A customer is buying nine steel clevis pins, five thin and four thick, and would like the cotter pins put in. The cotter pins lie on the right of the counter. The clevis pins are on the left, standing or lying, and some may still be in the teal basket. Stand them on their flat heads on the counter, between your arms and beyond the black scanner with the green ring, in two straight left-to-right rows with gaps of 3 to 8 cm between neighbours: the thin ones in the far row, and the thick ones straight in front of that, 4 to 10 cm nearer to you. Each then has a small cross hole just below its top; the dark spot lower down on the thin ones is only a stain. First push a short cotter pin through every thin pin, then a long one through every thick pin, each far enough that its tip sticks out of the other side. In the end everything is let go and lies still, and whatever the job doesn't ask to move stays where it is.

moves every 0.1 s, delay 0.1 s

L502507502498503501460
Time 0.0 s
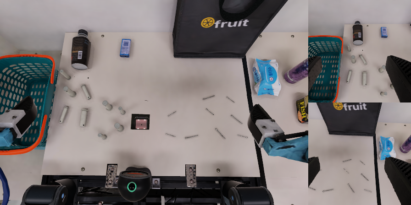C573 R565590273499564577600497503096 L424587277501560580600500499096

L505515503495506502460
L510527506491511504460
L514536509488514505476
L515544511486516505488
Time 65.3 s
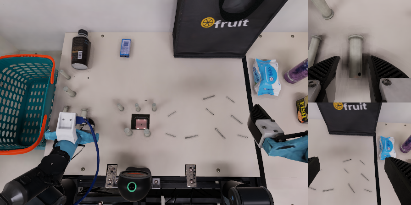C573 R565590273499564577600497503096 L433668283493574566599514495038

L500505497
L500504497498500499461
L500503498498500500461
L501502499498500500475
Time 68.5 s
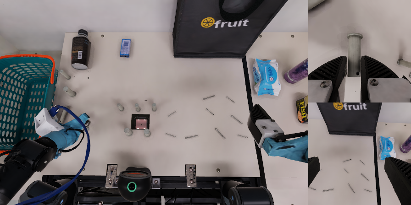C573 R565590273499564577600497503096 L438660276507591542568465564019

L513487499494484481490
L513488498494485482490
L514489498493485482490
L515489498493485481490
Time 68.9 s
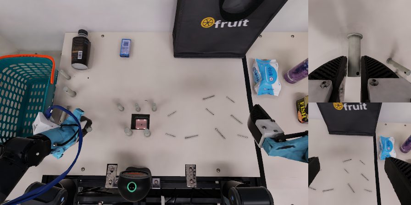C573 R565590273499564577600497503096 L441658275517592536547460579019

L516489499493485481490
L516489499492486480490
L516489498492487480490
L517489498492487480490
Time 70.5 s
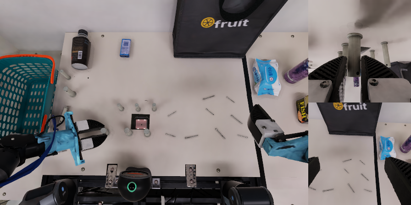C573 R565590273499564577600497503096 L458658270569567527466497594019

L509500501501498491490
L507499501502500495490
L506500501502501496490
L505502501502501497490
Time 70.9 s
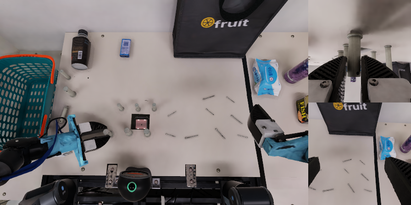C573 R565590273499564577600497503096 L459660269572563528463502593019

L504500502502501497490
L504500502502500497490
L504503501502500497490
L503502500
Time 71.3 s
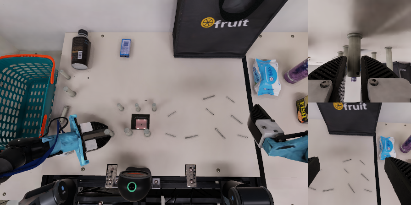C573 R565590273499564577600497503096 L460661270574562528463501593019

L502502499
L501502499
L501502498
L501502498
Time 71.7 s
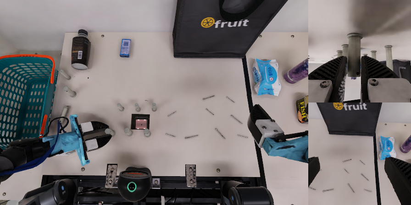C573 R565590273499564577600497503096 L460661270575560529463501593019

L501502498
L501502498
L500502498
L500502498
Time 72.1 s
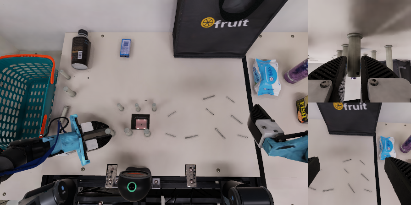C573 R565590273499564577600497503096 L461661270575560529463500593019

L500502499499500501521
L500502498499500501521
L500501499499500500516
L502498499
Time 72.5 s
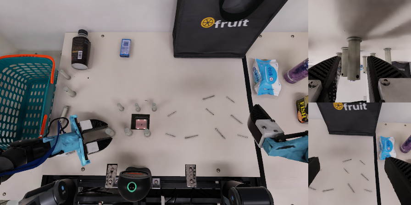C573 R565590273499564577600497503096 L460663270573561529463500593037

L503496500
L503496500
L502496501
L498491499
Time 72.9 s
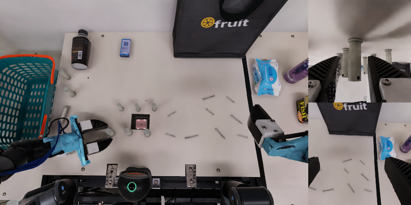C573 R565590273499564577600497503096 L460663270574561529463501593038

L493486498
L488481497502501502500
L485478497503501503500
L486482497506506508500
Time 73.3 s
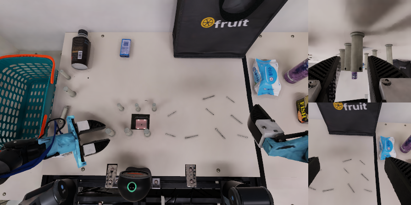C573 R565590273499564577600497503096 L458659268574561528464501593038

L488487497508510511500
L491492498510513514500
L493495498511515515500
L494496498512516515500
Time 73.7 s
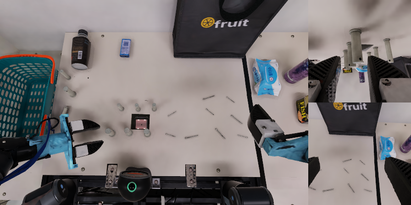C573 R565590273499564577600497503096 L455655267570567525475490596038

L494496499512517515500
L494497500512517515500
L494497500513518515500
L494497501514518515500
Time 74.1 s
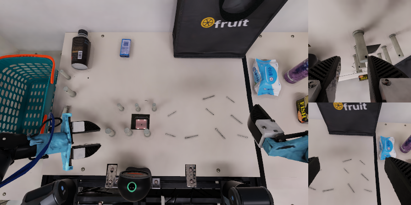C573 R565590273499564577600497503096 L454654265565574518497479598038

L494497502514518515500
L494497503514519514500
L494498504514519514500
L495498504514519513500
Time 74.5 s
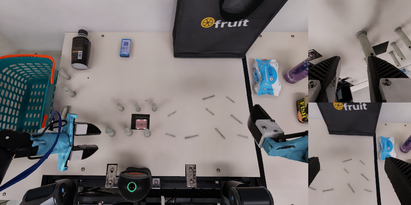C573 R565590273499564577600497503096 L453654263557581513522470593038

L495497504514519513500
L495497505514520513500
L496497505514520513500
L496497506514520512500
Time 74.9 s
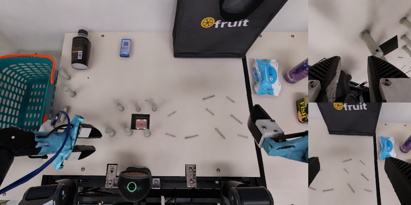C573 R565590273499564577600497503096 L452654261549587509547465581038

L497496506514520511500
L497496507513521511500
L498496507513521510500
L499497507513521510500
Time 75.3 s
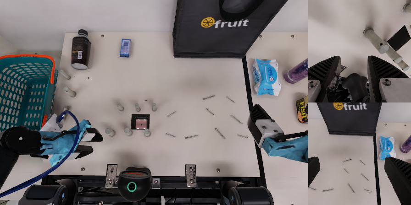C573 R565590273499564577600497503096 L452655260541591505568465564038

L499497507513521510500
L500497507513521509500
L500496508513522509500
L501496508513522508500
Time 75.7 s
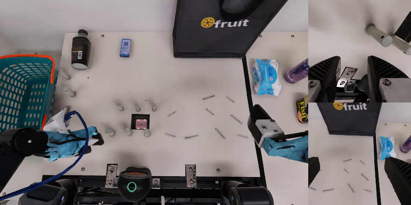C573 R565590273499564577600497503096 L452655258532595504585469543038

L501496509513522508500
L502497509513522508500
L502497509513522507500
L503497509512523507500
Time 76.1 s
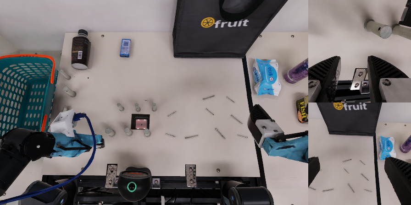C573 R565590273499564577600497503096 L451656258524597504596476517038

L504496508512523507500
L505496508511523507500
L505497508511523507500
L505497509511522506500
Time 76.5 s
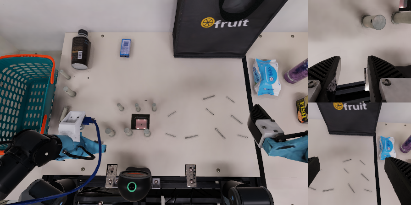C573 R565590273499564577600497503096 L452656257516598507598485490038

L505498509510522506500
L506498508509520505500
L506498508508519505500
L506498508507515503500
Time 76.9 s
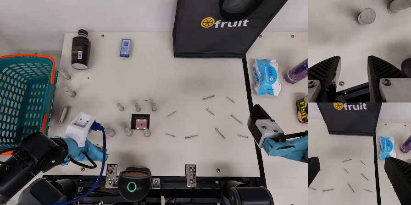C573 R565590273499564577600497503096 L452657257510599510594494467038

L507498508507513502500
L507497508506511501500
L507497508506509501500
L506497507505506500500
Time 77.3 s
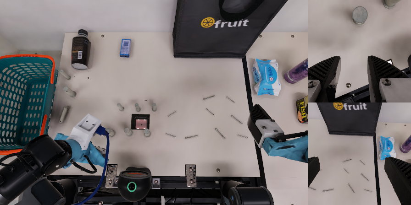C573 R565590273499564577600497503096 L452657257507599512589500454038

L506497507504503499500
L506497507503501498500
L506497507503501497500
L506497507503501497500
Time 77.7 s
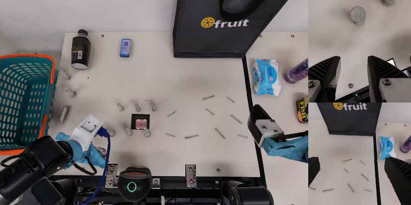C573 R565590273499564577600497503096 L452657257506599513587501451038

L506497506502501498500
L504498504
L502499502
L501500501
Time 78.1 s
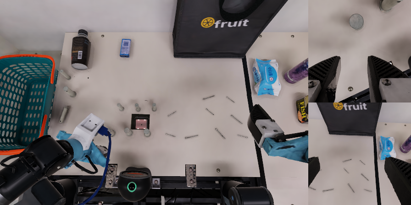C573 R565590273499564577600497503096 L453656258507599515587501450038

hold
hold
L505503506
L510507513
L513509519
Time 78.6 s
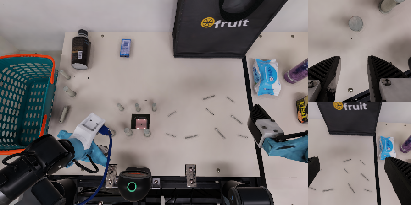C573 R565590273499564577600497503096 L454657259507599515586501450038

L513509520
L512507518
L510506515
L508505512
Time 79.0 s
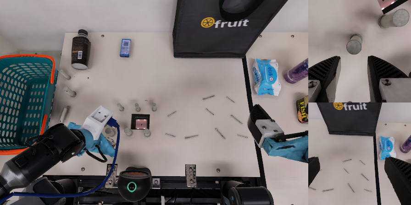C573 R565590273499564577600497503096 L458660266507599515586502449038

L506504510501499499500
L505504508
L504503506
L504502506
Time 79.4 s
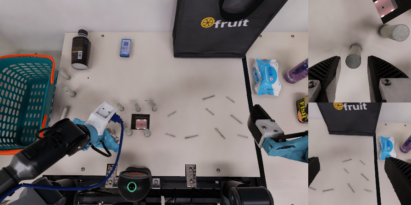C573 R565590273499564577600497503096 L460662269508598516586501449038

L504502506
L504502507
L502502505
L501501503
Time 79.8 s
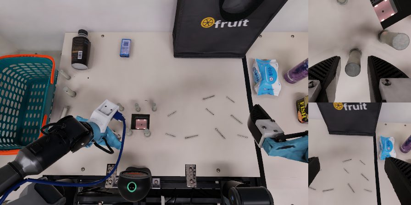C573 R565590273499564577600497503096 L461662271508598516586501450038

hold
hold
hold
L500500500500500500462
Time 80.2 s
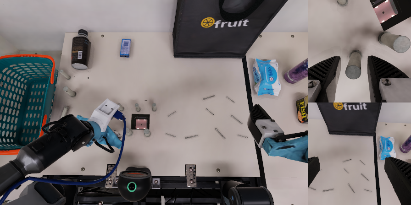C573 R565590273499564577600497503096 L461663271508598516586501450038

L500500500500500500462
L500500499500500500476
L499500499499500500481
L500500499500500500481
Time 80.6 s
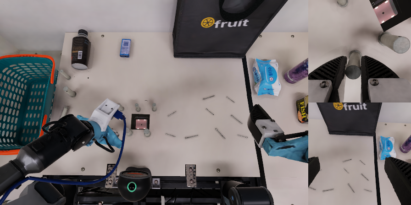C573 R565590273499564577600497503096 L462663271508598516587501450019

L500500499500500500481
L499492499499497500490
L499485499499494500490
L499482499498487500490
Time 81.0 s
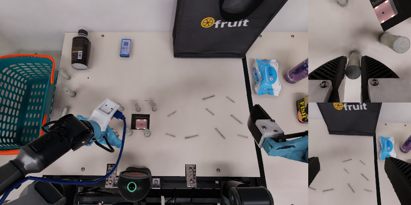C573 R565590273499564577600497503096 L461662271507599515587501451019

L499482500499481499490
L499485500499476499490
L499488500499475499490
L498490500499474500490
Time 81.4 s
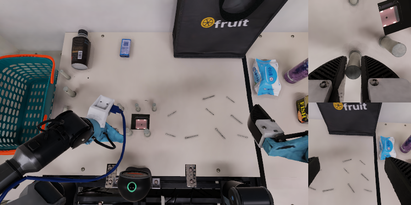C573 R565590273499564577600497503096 L461658271505599514595500470019

L498492500499474500490
L498494500499474501490
L498496500499474501490
L498497500500474502490
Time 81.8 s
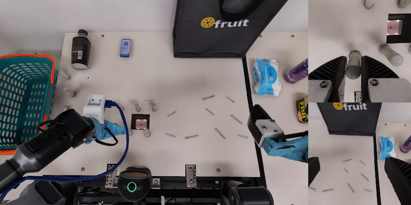C573 R565590273499564577600497503096 L461656271501599514600499499019

L497498500500474502490
L497499500500474502490
L497500500500474502490
L497501500501474502490
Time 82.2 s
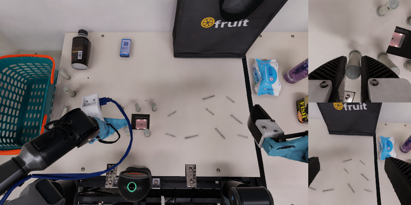C573 R565590273499564577600497503096 L461656272497599513596500528019

L497502500501474502490
L497504501502477502490
L497505501502479502490
L497506500502482502490
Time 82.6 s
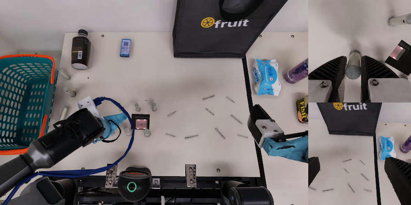C573 R565590273499564577600497503096 L460658272492599513585500553019

L497507500502485502490
L497506500501491502490
L497507500501495502490
L498508500
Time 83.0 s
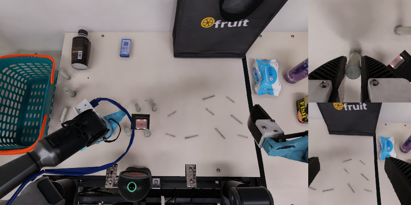C573 R565590273499564577600497503096 L459660272489599512576501566019

L498509500501498501490
L498508500
L498505500
L498502500
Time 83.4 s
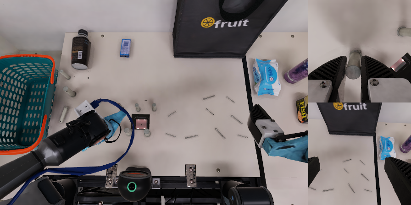C573 R565590273499564577600497503096 L459662272488599512574501567019

L498501500
L498501500
hold
hold
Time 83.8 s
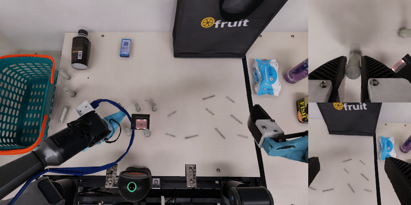C573 R565590273499564577600497503096 L459662272488598513574501567019

hold
hold
L500500500500500500520
L500500500500500500520
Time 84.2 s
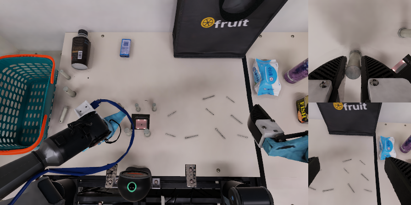C573 R565590273499564577600497503096 L459662272487598513574501567020

L500500500500500500517
hold
hold
hold
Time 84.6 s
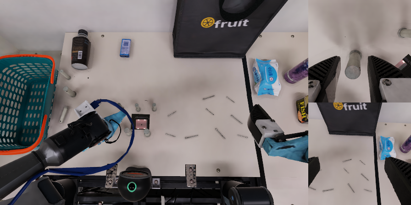C573 R565590273499564577600497503096 L459662272487598513574501567038

hold
L501490499
L502480498
L501471500502500499500
L498465501503500497500
L487471509506499499500
L478479517508498501500
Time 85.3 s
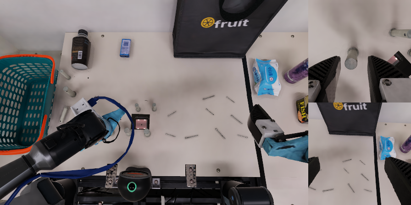C573 R565590273499564577600497503096 L460655273489598516574497567039

L469489524508496505500
L464496529508496507500
L465500528508497508500
L465503528507498508500
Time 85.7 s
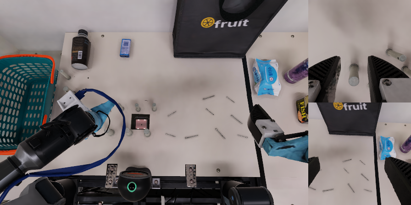C573 R565590273499564577600497503096 L451651280483596524571495570039

L466505529507499509500
L470506526505499508500
L472506524504499508500
L474506522503500507500
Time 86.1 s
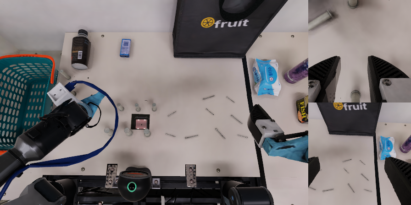C573 R565590273499564577600497503096 L441653289475592530570496572039

L476505519503500507500
L484504512502501505500
L486503510501501504500
L487503509501500503500
